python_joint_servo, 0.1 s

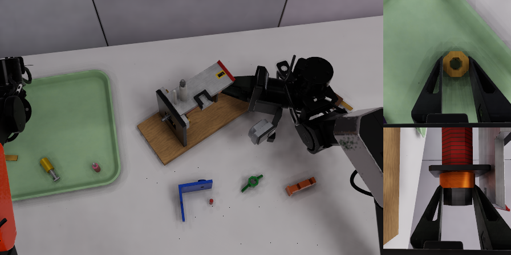R joints 15 134 -66 -62 55 -97, 468 -70 101, 30 95 0, 1 0 100, 30. L joints 2 133 -100 23 34 -43, 512 418 18, 42 55 -72, 79 -62 -1, 26. Camera 71 47 912, 36 -5 -93, -14 -99 0
right.servo_j([0.255, 2.331, -1.155, -1.086, 0.955, -1.689])
right.gripper.move(0.030)
left.servo_j([0.028, 2.322, -1.747, 0.404, 0.586, -0.759])
left.gripper.move(0.026)

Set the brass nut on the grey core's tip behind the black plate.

right.gripper.move(0.019)
left.servo_j([0.012, 2.302, -1.905, 0.578, 0.556, -0.829])
left.gripper.move(0.000)
